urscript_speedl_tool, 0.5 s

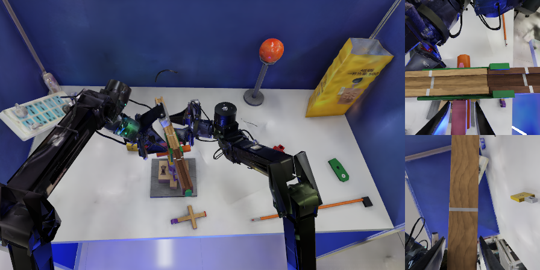R -51 687 481, -98 11 18, 6 97 -25, 37. L -56 662 388, 73 69 1, 25 -25 -93, 24. Camera 853, 7 84 54, 100 -8 0

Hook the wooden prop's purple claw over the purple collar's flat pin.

speedl(in_tool([0.003, 0.040, -0.102, -0.16, -0.01, -0.16]), a=5) # right
rq_move(147) # right
speedl(in_tool([-0.002, 0.001, -0.050, 0.00, 0.00, 0.00]), a=5) # left
rq_move(181) # left
